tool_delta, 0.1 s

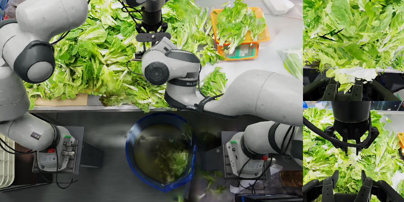R 3 856 493, -3 77 64, 100 0 5, 57. L 0 898 573, 1 96 -26, 100 0 5, 31. Camera 1193, 0 95 31, 100 0 0

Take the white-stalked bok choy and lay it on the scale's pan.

R500500512500500500499 L500500500500500500499
